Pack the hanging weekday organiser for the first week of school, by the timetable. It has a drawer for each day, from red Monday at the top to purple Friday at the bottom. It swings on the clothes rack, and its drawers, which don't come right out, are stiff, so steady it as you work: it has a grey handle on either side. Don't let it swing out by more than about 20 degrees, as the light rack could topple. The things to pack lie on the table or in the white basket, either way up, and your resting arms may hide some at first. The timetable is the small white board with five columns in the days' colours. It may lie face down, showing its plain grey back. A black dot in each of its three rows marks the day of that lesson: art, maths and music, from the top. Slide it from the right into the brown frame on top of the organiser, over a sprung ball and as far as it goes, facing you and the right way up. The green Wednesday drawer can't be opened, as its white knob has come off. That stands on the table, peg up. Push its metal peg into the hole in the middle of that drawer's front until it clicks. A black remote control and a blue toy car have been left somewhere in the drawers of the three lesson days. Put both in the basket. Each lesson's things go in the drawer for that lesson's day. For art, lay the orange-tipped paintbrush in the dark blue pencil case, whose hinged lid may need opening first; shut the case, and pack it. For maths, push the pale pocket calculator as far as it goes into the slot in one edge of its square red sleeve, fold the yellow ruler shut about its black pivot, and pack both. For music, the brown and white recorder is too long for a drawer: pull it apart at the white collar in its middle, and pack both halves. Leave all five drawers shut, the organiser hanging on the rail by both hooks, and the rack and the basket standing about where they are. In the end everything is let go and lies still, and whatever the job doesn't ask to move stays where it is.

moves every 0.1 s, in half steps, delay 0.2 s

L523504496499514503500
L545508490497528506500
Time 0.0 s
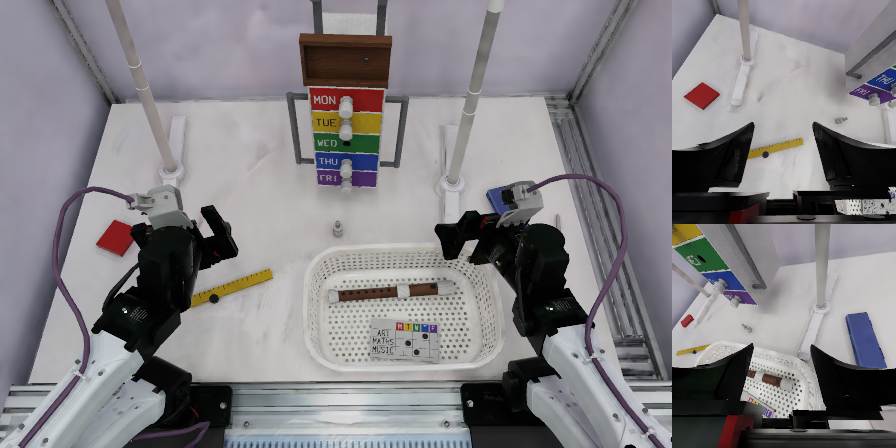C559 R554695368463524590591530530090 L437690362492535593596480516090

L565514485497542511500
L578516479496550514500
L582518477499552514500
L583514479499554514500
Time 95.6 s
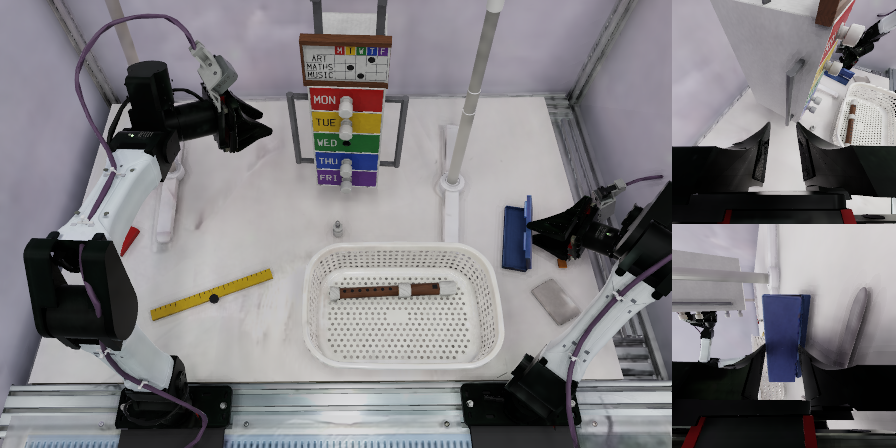C559 R597724381426530560534594495050 L467665403586520547548500412038

hold
hold
hold
R501502502501498497514
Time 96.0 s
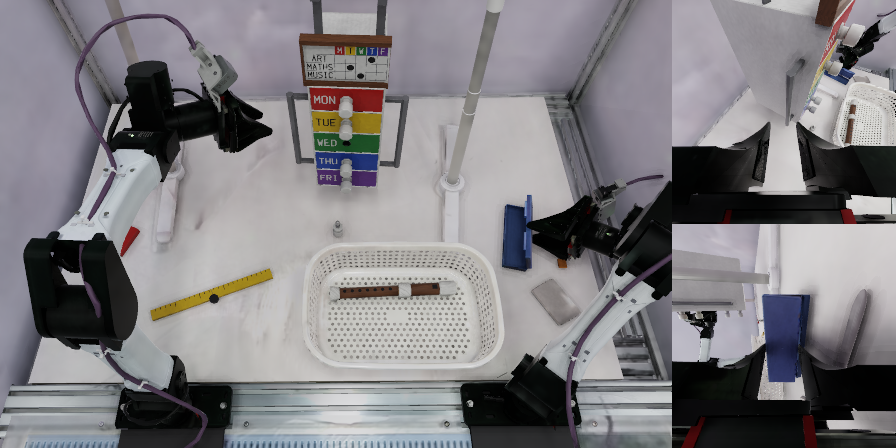C559 R598724382426529560534594496050 L467665403586520547548500412038

R500502500501498497509
R501502502501498497509
hold
hold
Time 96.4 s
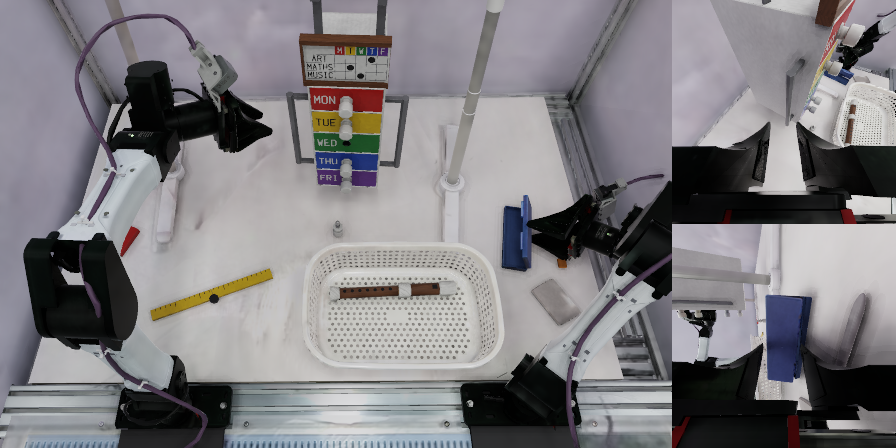C559 R598724382426528561534594498057 L467665403586520547548500412038

hold
R507500496492500495500
R510500494491502489500
R515498494489502486500
R517496493489502481500
R518488492486500476500
R522480490485502471500
R523464489482502466500
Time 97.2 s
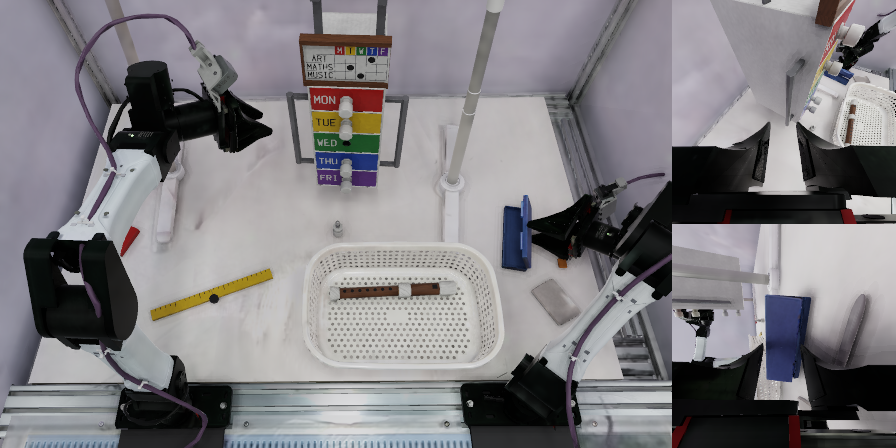C559 R598725382426529561536593499057 L467665403586520547548500412038

R523448489481502465500
R523426489482504462500
R525408492485506458500
R527412495489508453500
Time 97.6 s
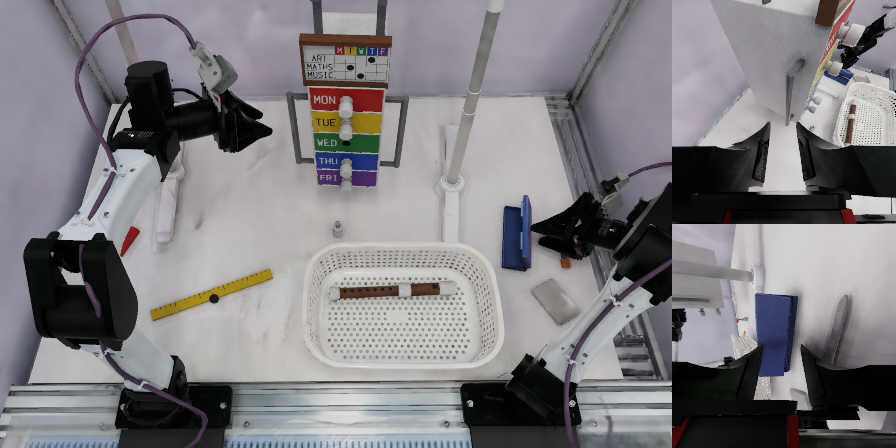C559 R602726381433546558555583496058 L467665403586520547548500412038

R523422496491510454500
R517450497492512456500
R516474495494514455500
R514492492494514455475
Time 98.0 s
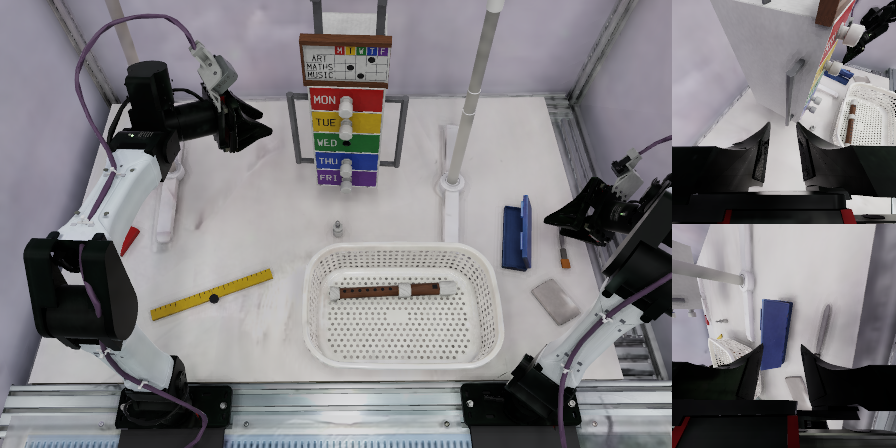C559 R608718383449562560576564498058 L467665403586520547548500412038

R513500487494516455475
R517496490497518455481
R519494493500518453500
R517492493503516454500
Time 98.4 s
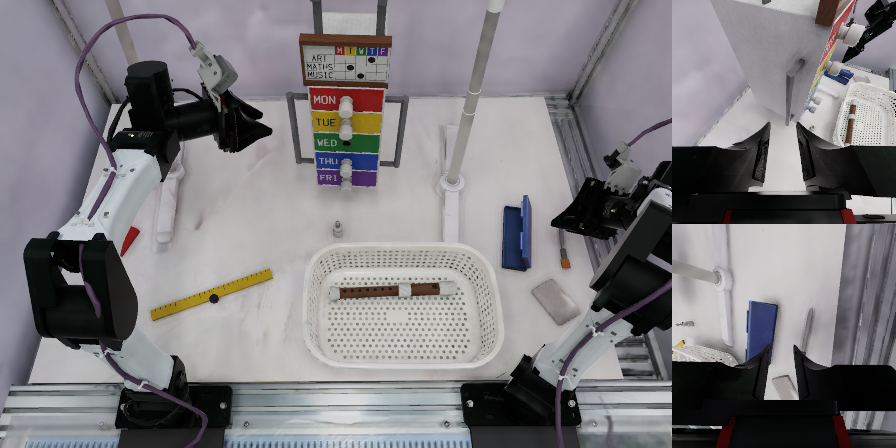C559 R611720383468573561591542499034 L467665403586520547548500412038

R515494494504516456500
R511502491503514461500
R510504489503512466500
R508498493502512476500
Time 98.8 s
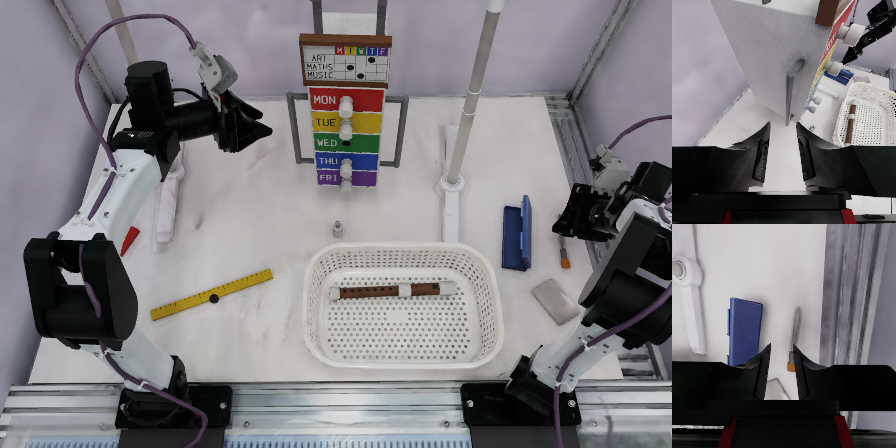C559 R613723382487577562598519498033 L467665403586520547548500412038

R507494496503512485500
R507488500503512489500
R503492498503512494500
R498498497502510496500
